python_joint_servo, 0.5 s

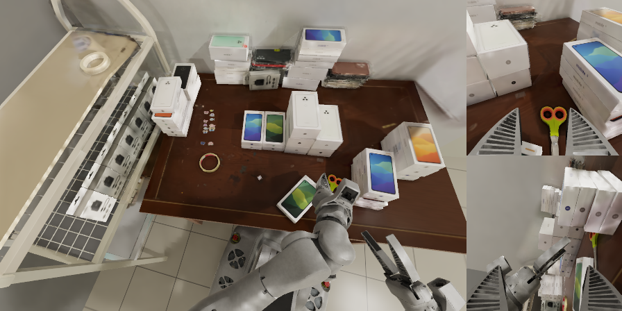R joints -87 -24 12 -78 86 -58 35, 313 -163 130, 68 73 10, 16 -2 -99, 119. L joints 58 -4 27 -94 -41 61 46, 445 -29 92, 77 -11 -63, -13 -99 0, 68. Base. Camera 126 163 756, 37 24 -90, 42 -90 -7
right.servo_j([-1.514, -0.425, 0.211, -1.361, 1.494, -1.014, 0.607])
right.gripper.move(0.119)
left.servo_j([1.017, -0.064, 0.475, -1.635, -0.713, 1.067, 0.804])
left.gripper.move(0.068)
base.move(0.000, 0.000, 0.000)

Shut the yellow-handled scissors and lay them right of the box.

right.gripper.move(0.120)
left.servo_j([1.064, -0.009, 0.447, -1.774, -0.754, 1.157, 0.795])
left.gripper.move(0.120)
